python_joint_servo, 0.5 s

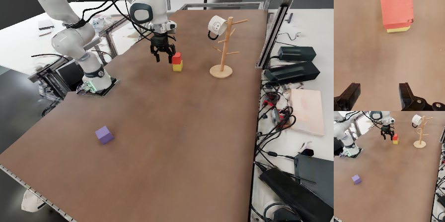R joints 1 -1 25 -141 0 140 -68, 422 203 144, -2 0 -100, 100 8 -2, 64. Camera 841 -532 642, -35 55 -75, 90 41 -12
arm.servo_j([0.010, -0.020, 0.436, -2.467, 0.001, 2.436, -1.195])
arm.gripper.move(0.064)

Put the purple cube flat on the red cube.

arm.servo_j([-0.117, -0.272, 0.215, -2.755, 0.083, 2.495, -1.427])
